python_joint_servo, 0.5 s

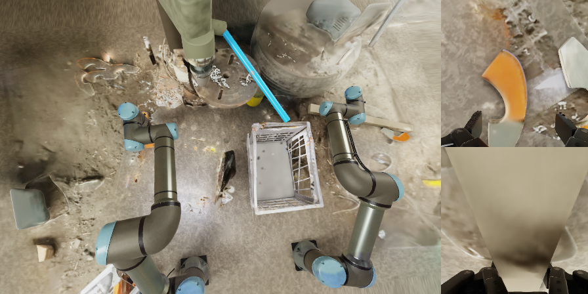R joints -104 -158 -38 -81 47 101, 744 -814 20, -25 -64 -73, 93 -36 0, 50. L joints 93 -44 64 -111 -91 53, 763 481 65, 0 0 -100, 75 66 0, 88. Camera 425 181 1113, 20 -8 -98, -11 -99 6
right.servo_j([-1.807, -2.758, -0.669, -1.416, 0.823, 1.754])
right.gripper.move(0.050)
left.servo_j([1.630, -0.765, 1.122, -1.932, -1.585, 0.918])
left.gripper.move(0.088)

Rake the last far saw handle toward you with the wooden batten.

right.servo_j([-1.811, -2.731, -0.700, -1.485, 0.838, 1.868])
right.gripper.move(0.009)
